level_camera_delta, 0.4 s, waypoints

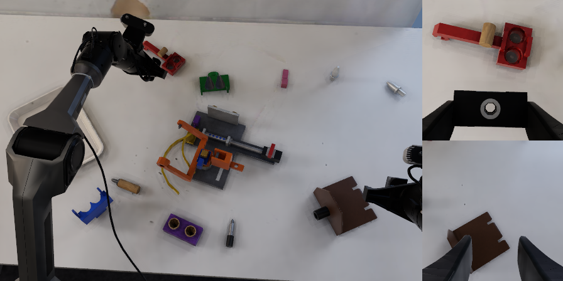R 315 624 207, 12 79 60, 99 -2 -17, 38. L -180 788 580, 17 89 42, 89 5 -45, 60. Camera 873, -2 90 43, 100 2 0

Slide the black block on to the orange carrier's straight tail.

R500500500500500500499 L622483433501557501459
